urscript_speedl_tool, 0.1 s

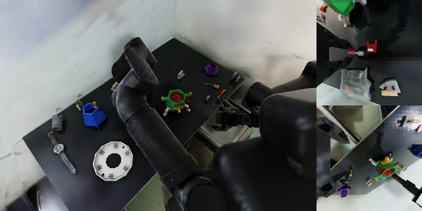R 267 740 444, -45 72 53, 6 -57 82, 94. L -58 730 643, 21 96 17, -64 0 77, 29. Camera 767, 1 83 56, 100 -1 0

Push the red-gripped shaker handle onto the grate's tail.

speedl(in_tool([0.000, 0.000, 0.000, 0.00, 0.00, 0.00]), a=5) # right
rq_move(0) # right
speedl(in_tool([-0.001, 0.001, 0.013, 0.00, 0.00, 0.00]), a=5) # left
rq_move(175) # left
